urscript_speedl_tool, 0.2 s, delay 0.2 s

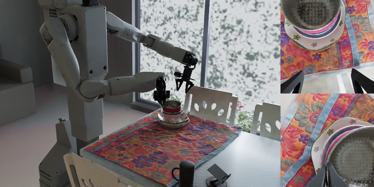R 143 780 1939, 12 91 39, 99 -6 -15, 5. L 278 723 2045, -29 91 -29, -66 3 75, 69. Base. Head 0 56. Camera 908, 0 34 94, 100 0 0

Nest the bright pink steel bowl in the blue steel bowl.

speedl(in_tool([0.010, -0.007, -0.005, 0.01, 0.00, 0.00]), a=5) # right
rq_move(169) # right
speedl(in_tool([0.000, 0.000, 0.000, 0.00, 0.00, 0.00]), a=5) # left
rq_move(56) # left
set_base([0.000, 0.000, 0.00])
set_head([0.00, 0.00])
